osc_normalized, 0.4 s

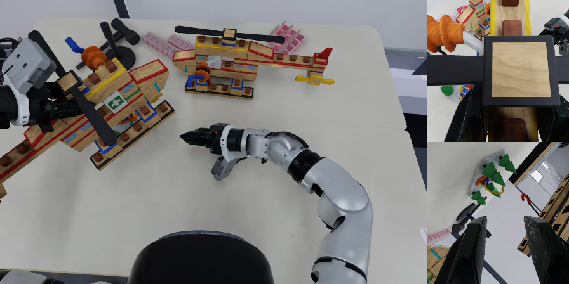R 350 52 109, 27 89 -37, -56 46 70, 33. L 324 210 296, 50 -60 -62, -77 -64 0, 31. Camera 63 -5 700, 42 1 -91, 1 -100 0

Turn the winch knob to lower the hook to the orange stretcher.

[0.000, 0.000, 0.000, 0.000, 0.000, 0.000, 0.16, 0.049, 0.035, -0.037, 0.007, 0.003, 0.088, 1.00]
